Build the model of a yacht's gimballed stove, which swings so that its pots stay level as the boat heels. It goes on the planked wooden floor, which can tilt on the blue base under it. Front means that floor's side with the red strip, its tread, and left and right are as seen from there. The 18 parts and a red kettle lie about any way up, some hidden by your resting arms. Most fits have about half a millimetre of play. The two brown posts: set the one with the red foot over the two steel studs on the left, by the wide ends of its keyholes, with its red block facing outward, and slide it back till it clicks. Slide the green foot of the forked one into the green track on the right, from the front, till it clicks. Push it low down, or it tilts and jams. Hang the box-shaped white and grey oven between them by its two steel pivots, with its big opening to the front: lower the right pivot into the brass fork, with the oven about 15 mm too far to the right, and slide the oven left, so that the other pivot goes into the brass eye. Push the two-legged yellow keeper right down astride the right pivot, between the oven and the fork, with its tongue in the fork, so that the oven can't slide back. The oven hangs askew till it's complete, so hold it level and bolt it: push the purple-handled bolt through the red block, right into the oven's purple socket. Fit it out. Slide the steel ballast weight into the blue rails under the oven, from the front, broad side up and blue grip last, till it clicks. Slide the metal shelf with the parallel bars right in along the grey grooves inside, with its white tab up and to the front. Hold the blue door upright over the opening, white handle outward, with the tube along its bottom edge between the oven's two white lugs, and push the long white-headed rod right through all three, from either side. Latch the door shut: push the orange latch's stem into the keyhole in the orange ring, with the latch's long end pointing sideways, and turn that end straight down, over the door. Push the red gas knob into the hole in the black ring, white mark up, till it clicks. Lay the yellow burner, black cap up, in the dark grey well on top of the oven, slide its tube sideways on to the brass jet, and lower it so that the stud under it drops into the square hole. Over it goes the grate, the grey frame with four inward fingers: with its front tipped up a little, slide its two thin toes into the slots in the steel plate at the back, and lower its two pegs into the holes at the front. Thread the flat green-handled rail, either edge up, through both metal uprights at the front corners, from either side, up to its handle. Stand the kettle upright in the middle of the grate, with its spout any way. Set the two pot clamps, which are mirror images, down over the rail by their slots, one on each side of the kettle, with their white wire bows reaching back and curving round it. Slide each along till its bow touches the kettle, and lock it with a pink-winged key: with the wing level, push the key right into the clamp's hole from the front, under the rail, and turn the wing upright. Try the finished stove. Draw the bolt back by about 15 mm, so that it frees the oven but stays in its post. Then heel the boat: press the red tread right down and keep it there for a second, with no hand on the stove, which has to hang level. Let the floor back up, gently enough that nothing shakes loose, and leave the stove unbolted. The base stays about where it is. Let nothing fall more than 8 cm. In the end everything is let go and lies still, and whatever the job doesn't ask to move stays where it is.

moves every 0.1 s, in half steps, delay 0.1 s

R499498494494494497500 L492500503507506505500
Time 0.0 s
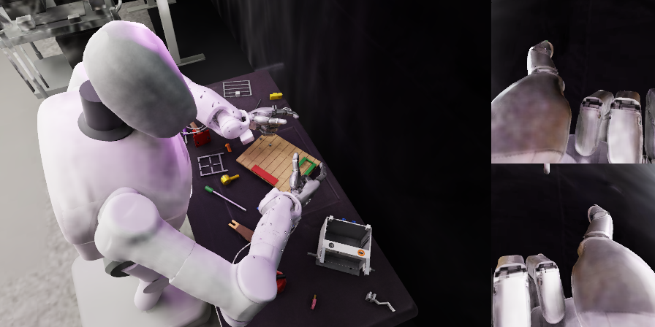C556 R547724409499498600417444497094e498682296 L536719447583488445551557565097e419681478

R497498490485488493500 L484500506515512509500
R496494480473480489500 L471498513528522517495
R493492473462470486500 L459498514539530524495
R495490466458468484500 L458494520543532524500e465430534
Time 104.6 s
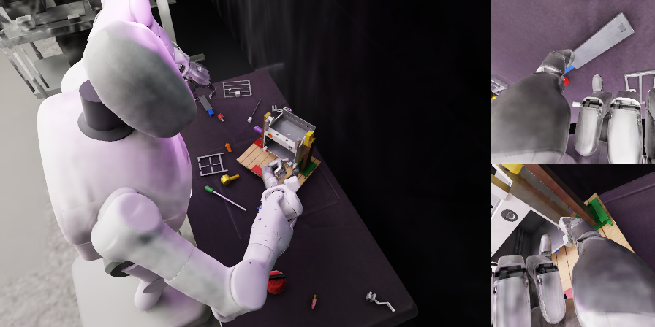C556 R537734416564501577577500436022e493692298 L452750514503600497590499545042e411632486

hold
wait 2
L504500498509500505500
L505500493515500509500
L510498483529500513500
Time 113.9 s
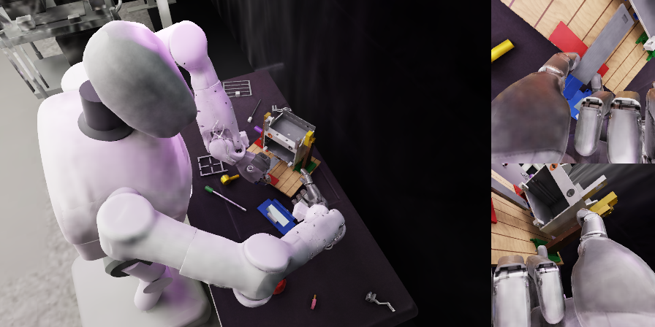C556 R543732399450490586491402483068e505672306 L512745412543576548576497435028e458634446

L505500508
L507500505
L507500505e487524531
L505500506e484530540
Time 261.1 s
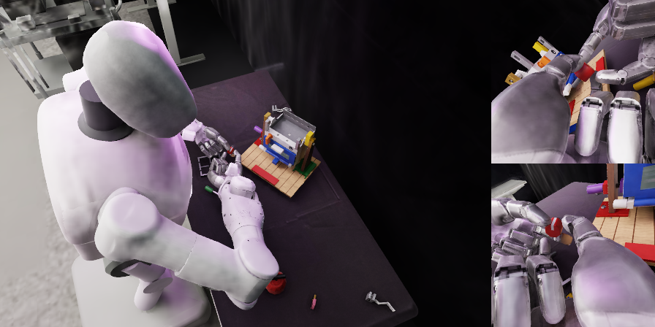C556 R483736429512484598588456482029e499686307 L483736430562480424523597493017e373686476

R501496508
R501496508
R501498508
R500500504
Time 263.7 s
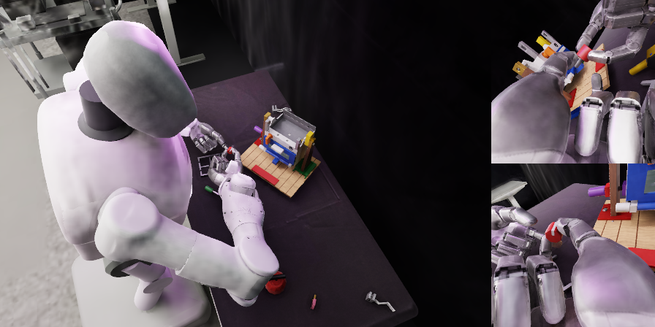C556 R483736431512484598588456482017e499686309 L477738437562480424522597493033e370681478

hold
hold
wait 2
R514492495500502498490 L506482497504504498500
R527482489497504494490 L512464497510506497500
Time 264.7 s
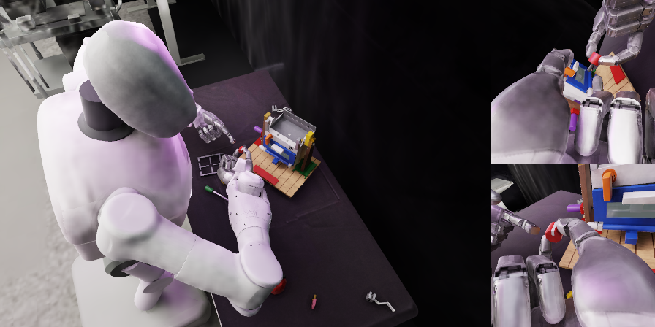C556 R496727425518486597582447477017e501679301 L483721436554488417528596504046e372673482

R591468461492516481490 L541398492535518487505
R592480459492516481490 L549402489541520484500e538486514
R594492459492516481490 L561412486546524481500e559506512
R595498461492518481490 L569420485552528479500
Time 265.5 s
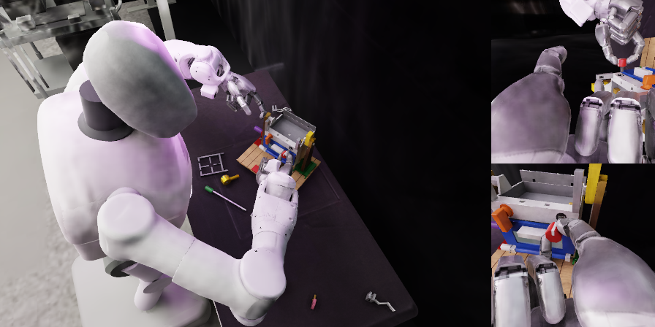C556 R531722416534490593562428470017e502671296 L505688431527534410557570543064e395669487

L567488486552528479500
L571514483554530479500
L566552480550528479500
L563578482546526481500e572488479
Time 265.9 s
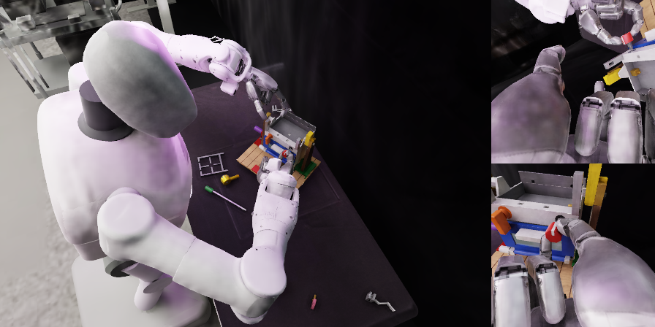C556 R531722417534490593562428470017e502671297 L519689428517563425576541551066e412662487

L543566486533520487500e553480485
L529540491521512490500
L514520497510504497500
L504504498
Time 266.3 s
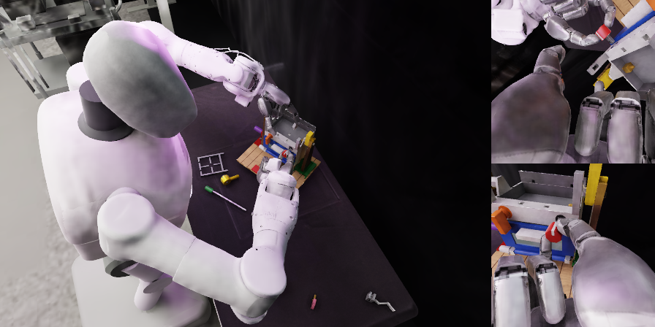C556 R531722417534490593562428470017e502671297 L527701426515577438585523548066e422661484

hold
hold
R500500498496506498490
R500500498492514497490
R500498500494508497490
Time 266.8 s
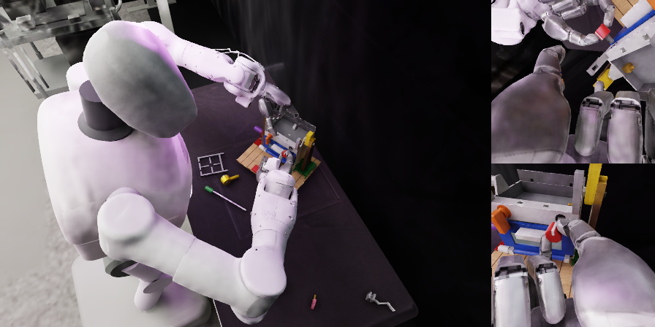C556 R531722417539493592560426469017e502671297 L528701425515577438585523548067e423661483

hold
hold
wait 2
R502500500502498498490
R502500500504496496490
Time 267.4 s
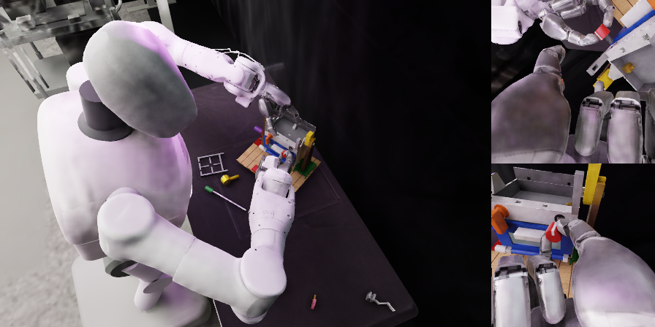C556 R531722417539493592559425469017e502671297 L528701425515577438585523548067e423661483

R502500502
R504502504
R505500506
R505500506
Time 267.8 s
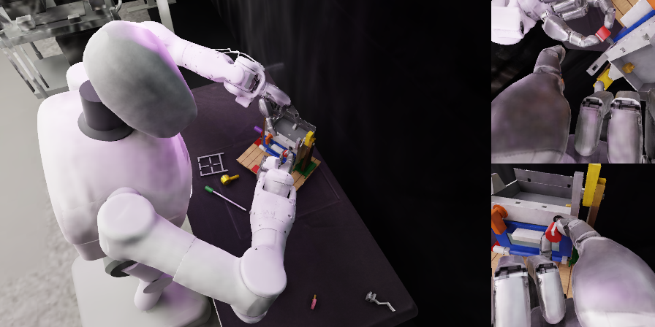C556 R532722417537491592558425469017e502671297 L528701425515577438585523548067e423661483

R503500506
R503500506
R505500506
R505498506
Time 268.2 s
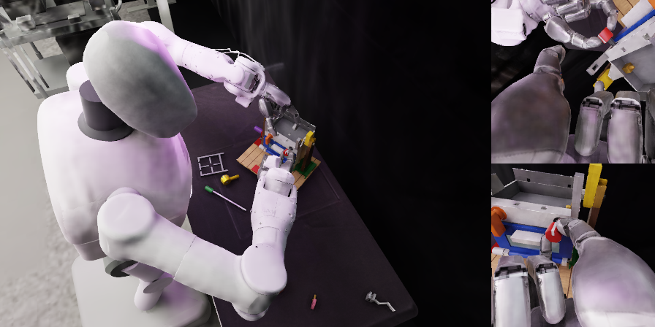C556 R532722418537491592558425469017e503671298 L528701425515577438585523548067e423661483

R502498502
hold
hold
hold
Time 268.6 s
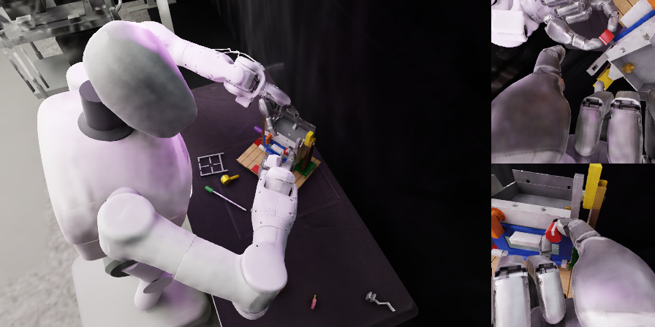C556 R533722419537491592558425469017e503671299 L528701425515577438585523548067e423661483

R502500502
R505500506
R507500507
R505500506
R504500504500500502490
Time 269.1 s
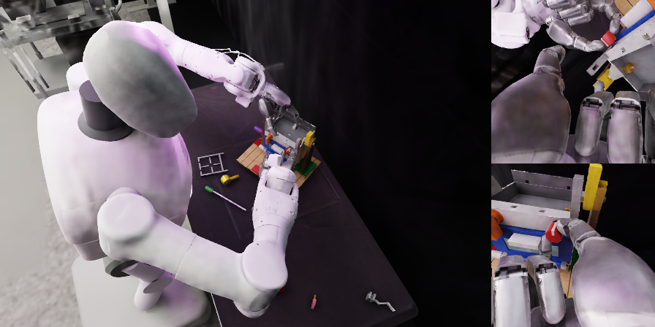C556 R534722420537491592558425469017e503671300 L528701425515577438585523548067e423661483

R505500506
R505500508
R505500506
hold
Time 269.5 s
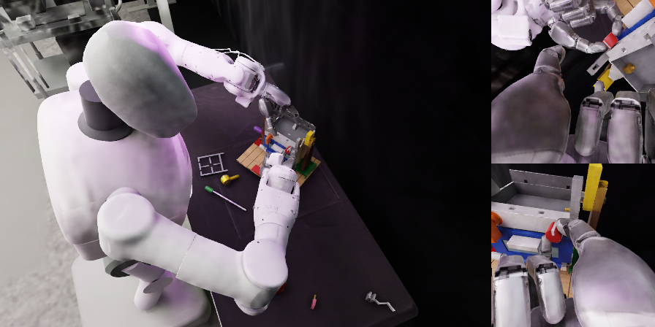C556 R534722421537491592559425469017e503672301 L528701425515577438585523548067e423661483

hold
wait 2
R502500502502498502490
R504500504
hold
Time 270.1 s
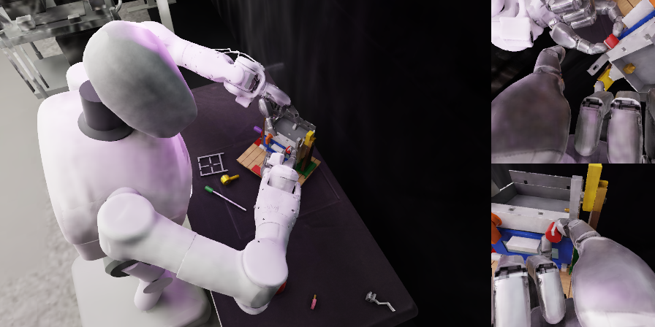C556 R535722421537491593560426469017e504672301 L528701425515577438585523548067e423661483

hold
hold
hold
R498500500500500500516
R498498500500500500516
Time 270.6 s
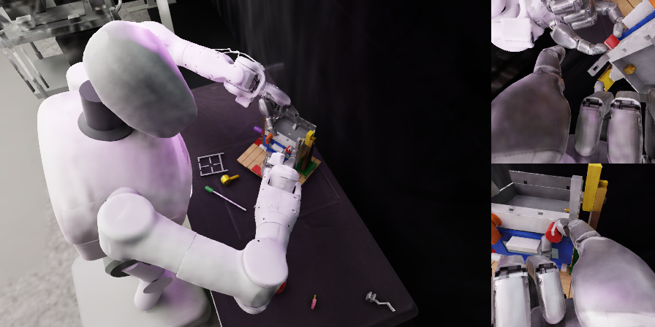C556 R535722421537491593560426469017e504672301 L528701425515577438585523548067e423661483

R498504482500500500510
R499512466
R498516460
R498516462
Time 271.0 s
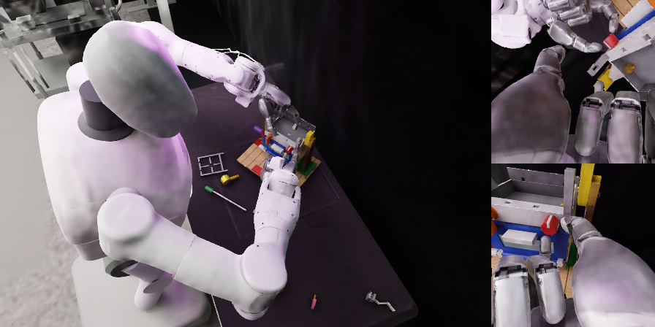C556 R535723417537491592559426469027e503671298 L528701425515577438585523548067e423661483

R500510478
R497504494
hold
hold
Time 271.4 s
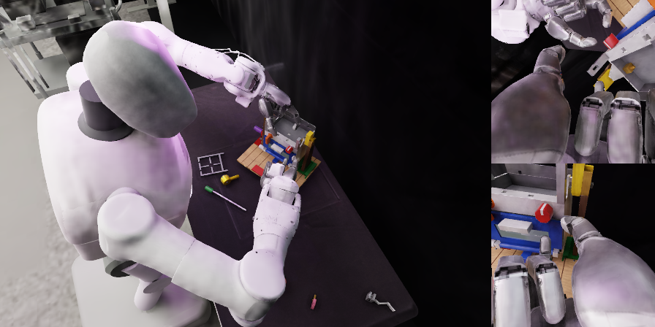C556 R534725413537491593559426469027e502671295 L528701425515577438585523548067e423661483

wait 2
R488504497503494492500
R477506494504488483500
R455512488505480467500
R436516484508472453500
R432518482507470449500
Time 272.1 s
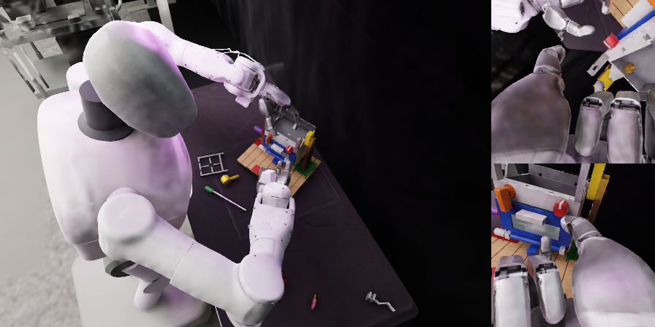C556 R527726411523482596547416473027e501672293 L528701425515577438585523548067e423661483

R436516484507470449500
R441516488507470451500
R443518489507470451500
R447518491509468451500
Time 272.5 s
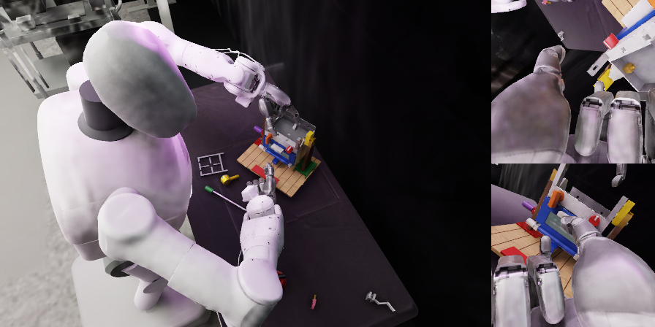C556 R513730408491474596518405475027e500673292 L528701425515577438585523548067e423661483

R451518493507468451500
R462514498506474459511
R472510501505480467511
R474512501505478465510
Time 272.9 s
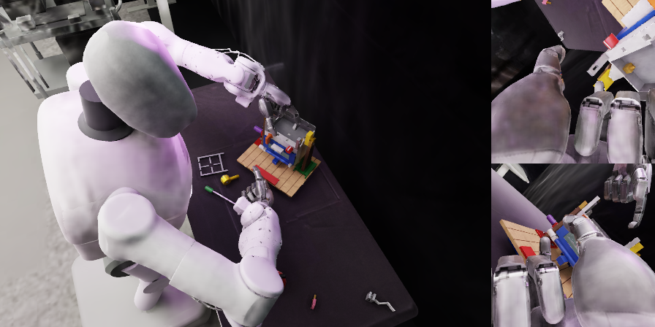C556 R504733407463476590491405471034e500673294 L528701425515577438585523548067e423661483

R472512499506474459505
R466514499506472453500
R462516502503470449500
R464516501503470449500
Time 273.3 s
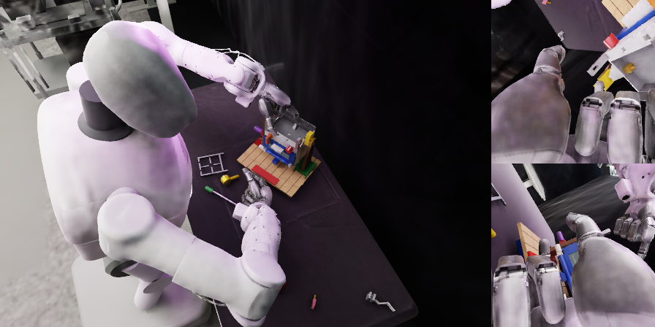C556 R496736407440489579468413464040e502673297 L528701425515577438585523548067e423661483

R464516499503472447500e505494512
R468514501501476452506e505492510
R472512503500478458506
R470514503499476452500
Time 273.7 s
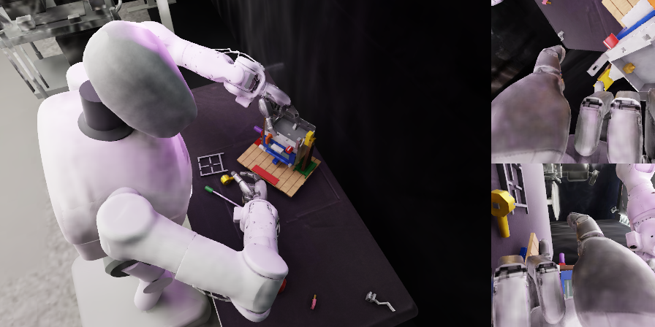C556 R489740407426514565446429454044e504671300 L528701425515577438585523548067e423661483

R470516503499474446500
R476516506497476444500
R481516510495478444500
R485516513495480444500
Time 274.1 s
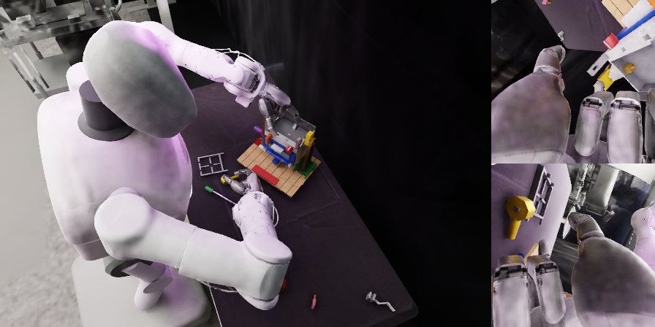C556 R483744407427546551432453444046e506665305 L528701425515577438585523548067e423661483

R489516515495482444500
R492516517492484442500
R494516519492484442500
R495510515496488458500
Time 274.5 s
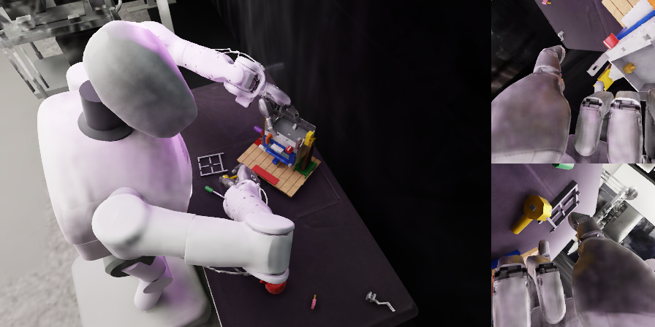C556 R481748410447576539426481436046e508659315 L528701425515577438585523548067e423661483

R495506509498492474500
R498504504497496486500
hold
hold
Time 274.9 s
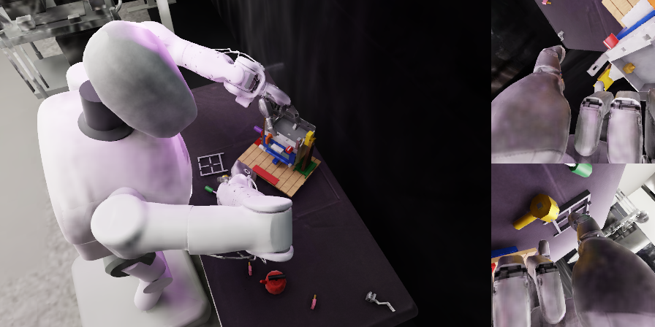C556 R480749412459585534427492432046e509655323 L528701425515577438585523548067e423661483

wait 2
R494518505
R489538509
R487544509500500500493
R489540509500500500493
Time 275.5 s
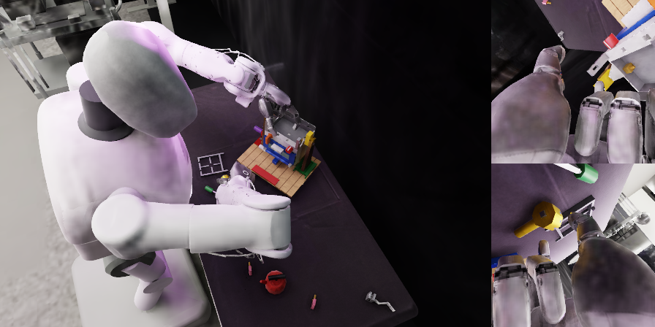C556 R479754413460585534427492432045e508658325 L528701425515577438585523548067e423661483

R491528507
R492518505
R498508504
R500502502
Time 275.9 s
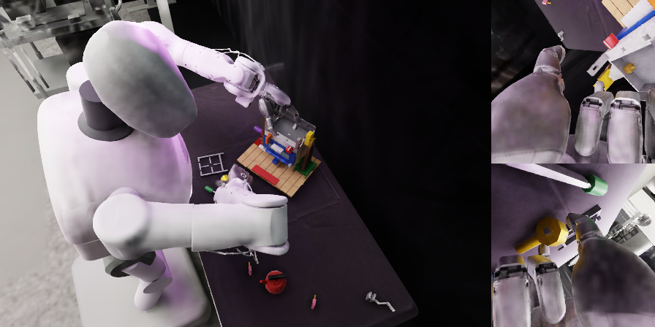C556 R477760414459585534427492432041e508663328 L528701425515577438585523548067e423661483

hold
hold
hold
R500500500500500500479
R500500500500500500479
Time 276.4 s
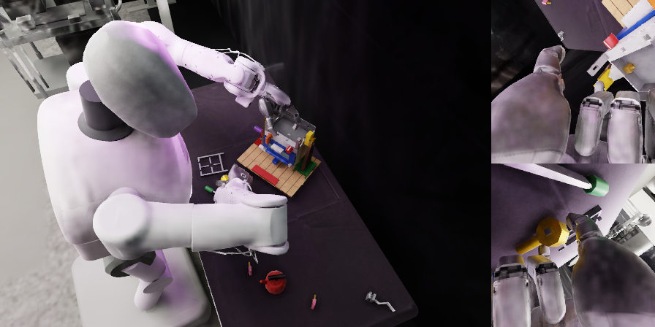C556 R477760414460585534427492432036e508663328 L528701425515577438585523548067e423661483

R500500500500500500492
R500500500500500500492
R500500500500500500492
R500496500
R500490500
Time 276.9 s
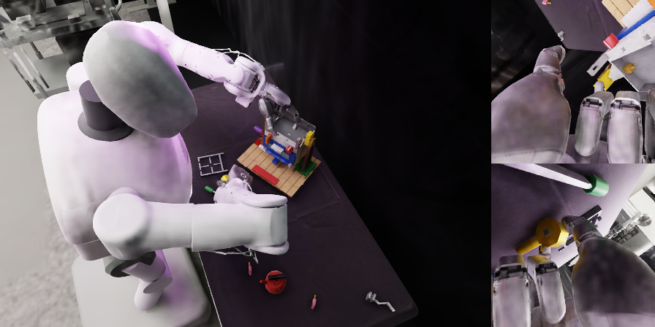C556 R477760414459585534427492432030e508663328 L528701425515577438585523548067e423661483

R500480500
R500474500
R502466500
R502460500
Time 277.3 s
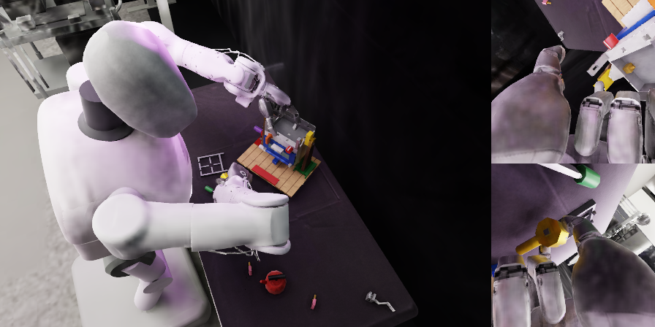C556 R477755414459585534427492432030e508660327 L528701425515577438585523548067e423661483

R502476500
R502494500
hold
hold
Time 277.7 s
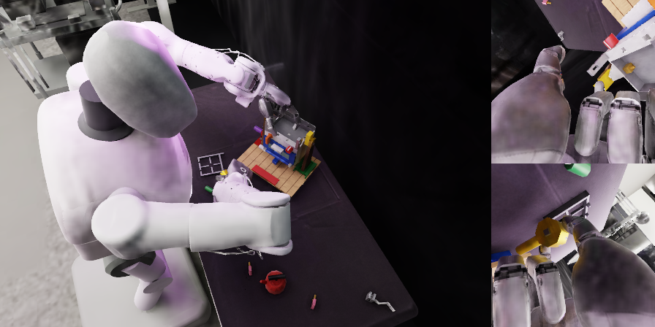C556 R477751414459585534427492432030e508657326 L528701425515577438585523548067e422661484

R505492508506504503490 L484492506492496503500
R508484517513508505490 L469484511487492507500
R511468533523514508490 L442468526473482515492
R517454547533518511490 L419454532462476518492
R519452550535520511490 L408468541460472520500e394464526
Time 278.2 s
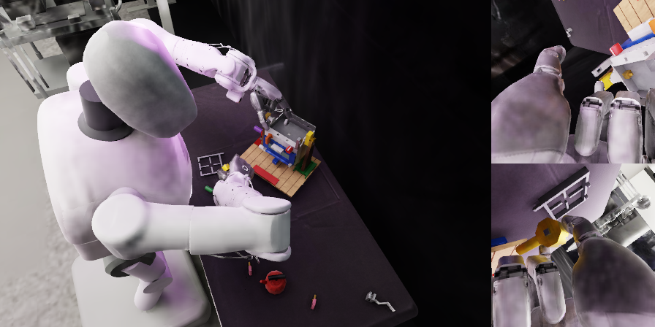C556 R479746420459577548422498437030e508660324 L518696428515568428578537551064e413659487

R517454549533522511490 L404482541458472524500e389462519
R511464535525516510490e492550477 L413518539462474520500
R508476523517510506490e490546475 L421558534466476517500
R507492509508506503490 L432582527469480517500
